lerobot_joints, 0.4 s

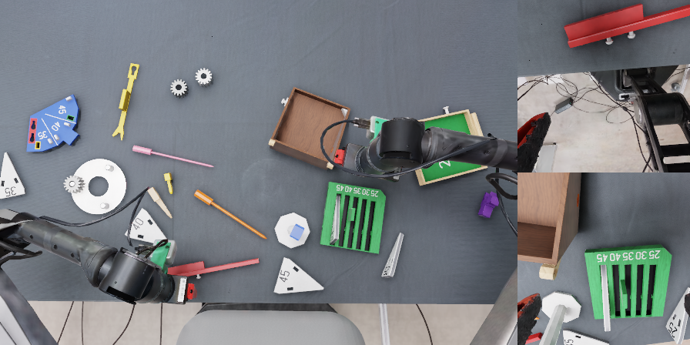R joints 35 137 -58 -5 -88 95, 374 -205 164, -4 2 -100, -25 -97 -1, 98. L joints -24 133 -20 6 89 -108, 134 196 157, -25 -6 -97, -8 -99 9, 98. Camera 279 0 995, 11 1 -99, -2 -100 -1
{"right_j1.pos": 35.3, "right_j2.pos": 137.0, "right_j3.pos": -57.9, "right_j4.pos": -5.1, "right_j5.pos": -88.0, "right_j6.pos": 94.8, "right_grip.pos": 99, "left_j1.pos": -23.6, "left_j2.pos": 133.4, "left_j3.pos": -20.0, "left_j4.pos": 6.0, "left_j5.pos": 88.6, "left_j6.pos": -108.2, "left_grip.pos": 100}

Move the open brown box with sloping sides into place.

{"right_j1.pos": 33.3, "right_j2.pos": 141.8, "right_j3.pos": -68.8, "right_j4.pos": -7.3, "right_j5.pos": -87.0, "right_j6.pos": 92.3, "right_grip.pos": 99, "left_j1.pos": -23.6, "left_j2.pos": 133.4, "left_j3.pos": -20.0, "left_j4.pos": 6.0, "left_j5.pos": 88.6, "left_j6.pos": -108.2, "left_grip.pos": 100}
